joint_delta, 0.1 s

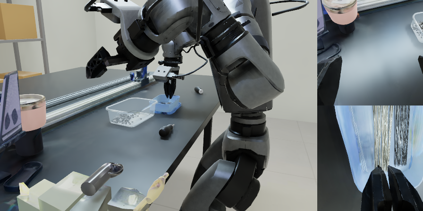R joints -51 -58 63 -31 -1 73 58, 220 -163 40, 4 -1 -100, 100 -6 4, 5. L joints 20 39 75 -50 -16 75 -80, 163 282 196, 77 -30 -56, -34 -94 3, 80. Camera -97 679 269, 37 -88 -28, -92 -39 0

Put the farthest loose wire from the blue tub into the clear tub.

R494501501500498501501499
